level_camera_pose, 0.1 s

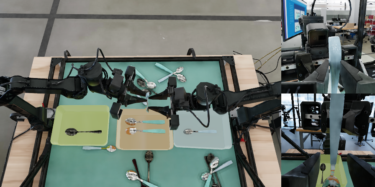R 24 711 288, -100 1 1, 1 0 100, 33. L -2 672 290, 95 -1 -30, -30 0 -95, 13. Camera 1016, -2 91 42, 100 2 0
R506678322400501501501500600033 L500668323595499470470500405013

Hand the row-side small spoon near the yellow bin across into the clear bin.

R505678322400501501501500600034 L500668323595499470470500405000
